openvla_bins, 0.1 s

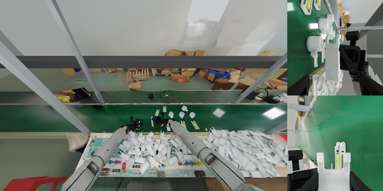R 109 275 909, -82 2 56, 43 67 60, 37. L -14 292 870, 89 -22 40, 12 -73 -67, 61. Base. Camera 927, 0 -74 -67

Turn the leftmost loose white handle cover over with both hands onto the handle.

123 134 126 127 119 136 0 130 128 127 127 135 122 177 128 128 128
